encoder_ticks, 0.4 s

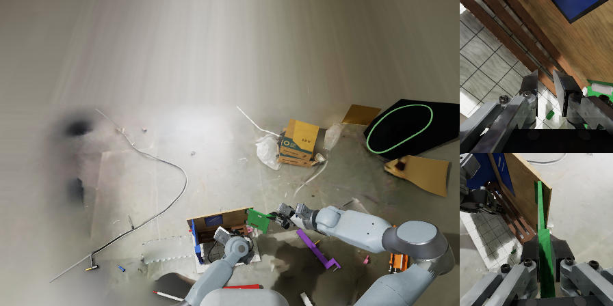R joints 30 42 -112 92 71 9 -15, 482 -127 252, 29 65 -70, 92 -39 2, 12. L joints 56 -86 9 -84 -78 -11 -72, 441 42 101, 42 12 -90, 79 -54 29, 17. Camera 41 14 1564, 50 2 -87, 1 -100 -2
2387,2522,773,3091,2861,2155,1882,12,2681,1071,2148,1087,1162,1927,1227,17

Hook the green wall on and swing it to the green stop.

2387,2522,773,3091,2861,2155,1882,0,2634,1067,2100,1115,1020,1832,1183,17
